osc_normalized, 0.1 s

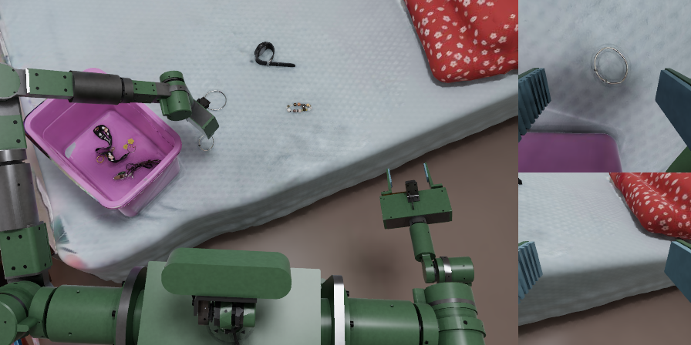R 396 -409 158, 94 -2 -33, 9 -95 31, 86. L 528 141 109, 12 -9 -99, -64 -77 -1, 75. Camera -42 -31 1237, 36 0 -93, 4 -100 2

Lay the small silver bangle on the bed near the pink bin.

[0.000, 0.000, 0.000, 0.000, 0.000, 0.000, -0.99, -0.005, -0.009, -0.097, 0.001, 0.008, 0.004, -0.70]
